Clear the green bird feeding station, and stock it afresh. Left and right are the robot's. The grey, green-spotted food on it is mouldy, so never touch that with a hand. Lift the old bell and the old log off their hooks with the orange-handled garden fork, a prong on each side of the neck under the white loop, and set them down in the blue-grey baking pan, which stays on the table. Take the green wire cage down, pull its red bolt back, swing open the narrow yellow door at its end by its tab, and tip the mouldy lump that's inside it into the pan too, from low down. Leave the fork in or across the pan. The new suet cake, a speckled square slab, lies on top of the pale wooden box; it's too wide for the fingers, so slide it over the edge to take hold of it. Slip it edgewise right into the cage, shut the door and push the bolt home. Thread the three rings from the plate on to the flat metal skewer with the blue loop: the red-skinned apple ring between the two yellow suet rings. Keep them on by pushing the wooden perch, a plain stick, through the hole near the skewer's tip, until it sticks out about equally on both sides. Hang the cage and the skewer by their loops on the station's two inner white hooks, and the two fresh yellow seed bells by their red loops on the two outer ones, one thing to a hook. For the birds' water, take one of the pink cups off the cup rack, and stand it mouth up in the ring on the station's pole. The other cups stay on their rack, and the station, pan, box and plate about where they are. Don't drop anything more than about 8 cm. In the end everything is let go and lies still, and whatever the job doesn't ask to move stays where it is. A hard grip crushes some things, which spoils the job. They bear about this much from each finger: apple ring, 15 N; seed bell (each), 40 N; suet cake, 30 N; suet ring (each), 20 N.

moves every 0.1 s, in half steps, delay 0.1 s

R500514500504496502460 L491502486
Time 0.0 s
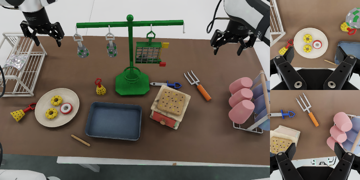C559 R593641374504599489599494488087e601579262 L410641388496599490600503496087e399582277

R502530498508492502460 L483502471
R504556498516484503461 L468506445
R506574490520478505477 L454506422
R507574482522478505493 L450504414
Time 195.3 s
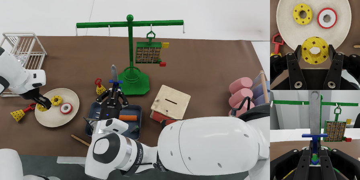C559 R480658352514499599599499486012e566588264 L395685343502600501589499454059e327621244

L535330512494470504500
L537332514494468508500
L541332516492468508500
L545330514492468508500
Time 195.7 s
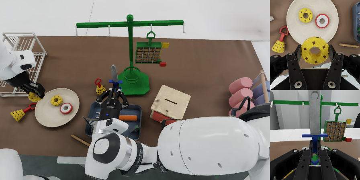C559 R480658352514499599599499486012e566588264 L398662343503600502595498468059e331614244

L547328514492470506500e592394540
L549326514492470506500e602394537
L551326514492470506500
L553328514492468506500
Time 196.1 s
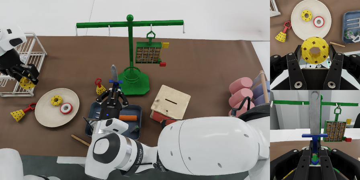C559 R480658352514499599599499486012e566588264 L402638344503600501598498482059e340604247

L557332513492468506500
L579356514494468506500
L603378517494470506500e630418550
L621420517494472506500e624428546
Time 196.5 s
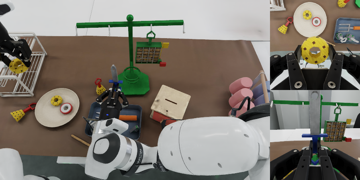C559 R480658352514499599599499486012e566588264 L407616345502600501600498498059e351594251

L629452516492476506500
L629474516492478506500
L601484513494484506500
L601486513496484504500
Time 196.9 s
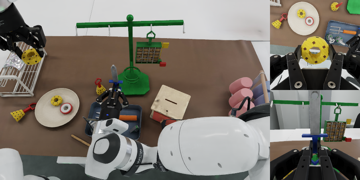C559 R481658352514499599599499486012e566588264 L421609347500600499600500510059e364586255

L607486513498484502500
L621486513498482500500
L609488511498486500500
L615490511498484500500
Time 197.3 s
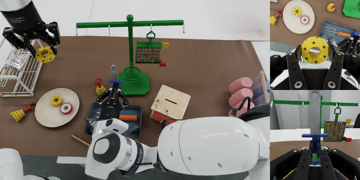C559 R481658352514499599599499486012e566588264 L431609348500600498598501518059e371583258

L621490513500484500500
L631490512500482500500
L615492509500486502500
L619496509498486502500
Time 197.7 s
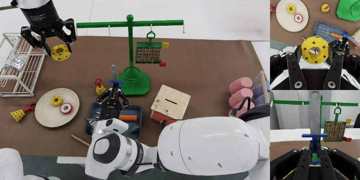C559 R481658352514499599599499486012e566588264 L443609350500600498597500526059e379581261

L623500508498486502500
L633504510498484500500
L614502507498486500500
L616510507498486502500
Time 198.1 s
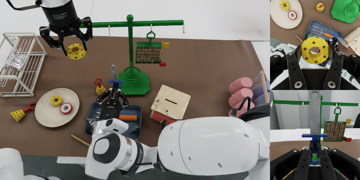C559 R481658352514499599599499486012e566588264 L455609351500600498594501533059e387580265

L620518507498484502500
L624522506500484500500
L608520503500488500500
L598524500500490500500
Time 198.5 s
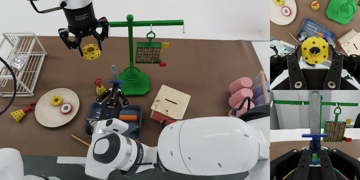C559 R481658352514499599599499486012e566588264 L466612353500600498592501540059e395580268

L586526496498492500500
L580526494498492500500
L574524493
L564524491
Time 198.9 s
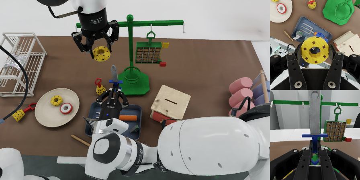C559 R481658352514499599599499486012e566588264 L473616354499600498590502544059e399580269

L558524489
L551524488
L547526486
L545526484
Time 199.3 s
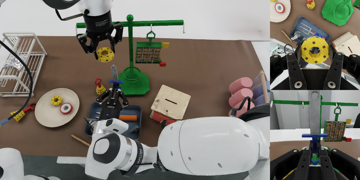C559 R481658352514500599599499486012e566588264 L475618355499600498589502545059e401580270

L543528482
L543530482
L541526480
L541522480
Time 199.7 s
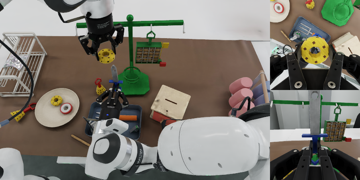C559 R481658352514500599599499486012e566588264 L475620356499600498589502545059e401580270

L539516478
L539512478
L539512478
L539512478
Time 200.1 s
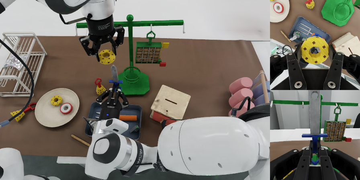C559 R481658352514500599599499486012e566588264 L476621355499600498589502545059e401580270

L533510482
L524508489
L512504497
L504502504
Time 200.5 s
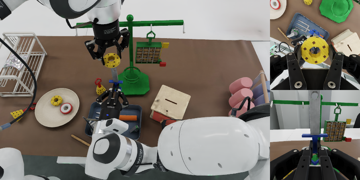C559 R481658352514500599599499486012e566588264 L480622353499600497589502545059e402580270

L500500506
L498500504
L498498504
L498498504
L498498504
L498498504
L498498504
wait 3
L502500502
L502502502
L502508502
L500512500
L500512500
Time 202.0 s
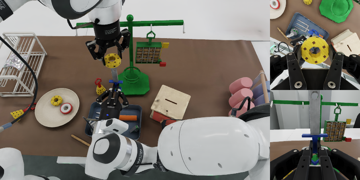C559 R481658352514500599599499486012e566588264 L481623353499600497589502545059e402581270

L498514498
L498512496
L496510496
L496510494
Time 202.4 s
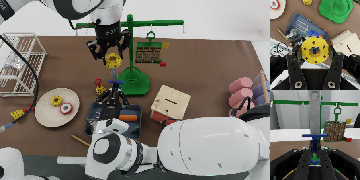C559 R481658352514500599599499486012e566588264 L481624354499600497589502545059e403581270

L496510494
L496512494
L496512494
L496514494
L496516494
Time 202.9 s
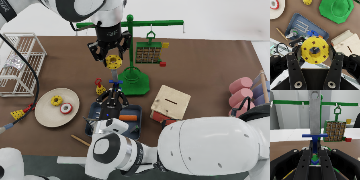C559 R481658352514500599599499486012e566588264 L481626354499600497589502545059e403581270

L494522492
L494524492
L492526490
L491526488
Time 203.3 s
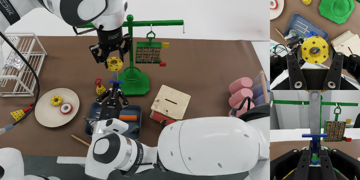C559 R481658352514500599599499486012e566588264 L482629354499600497589503545059e403581270

L491528488
R496498498 L493530488
R494496498 L493536488
R494490500 L493542488
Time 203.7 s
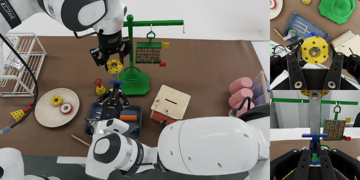C559 R481659352514501599599499486012e566588264 L481633354500600496589502545059e401580270

R494490502 L493546488
R496494502 L494538490
R496498502 L492526490
R496500502 L492518490
